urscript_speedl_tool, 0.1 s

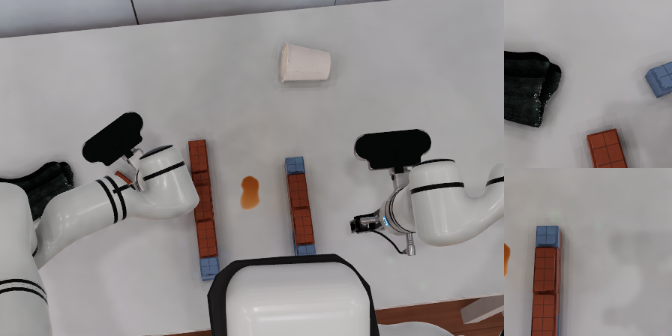R 195 1022 290, -2 99 17, 99 -1 13, 46. L -189 1113 391, -25 92 30, 77 0 64, 47. Camera 1162, 0 94 35, 100 0 0

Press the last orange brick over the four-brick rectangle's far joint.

speedl(in_tool([-0.027, 0.014, -0.011, -0.01, -0.22, 0.01]), a=5) # right
rq_move(58) # right
speedl(in_tool([0.006, -0.027, 0.001, 0.18, 0.00, -0.39]), a=5) # left
rq_move(59) # left
